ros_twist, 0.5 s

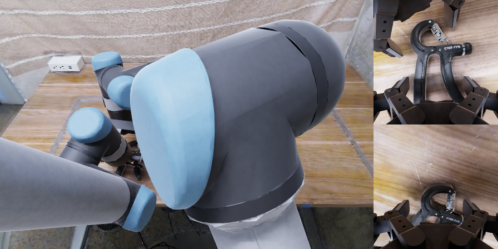R 490 230 31, -20 -7 -98, 34 -94 0, 85. L 415 225 26, 29 -5 -95, -17 -99 0, 85. Camera 14 40 632, 69 1 -73, 0 -100 -1

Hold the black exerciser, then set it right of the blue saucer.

right_twist: {linear: {x: -0.002, y: -0.001, z: -0.008}, angular: {x: 0.00, y: 0.00, z: 0.00}}
right_gripper: {position: 0.078}
left_twist: {linear: {x: 0.003, y: -0.001, z: -0.011}, angular: {x: 0.00, y: 0.00, z: 0.00}}
left_gripper: {position: 0.085}
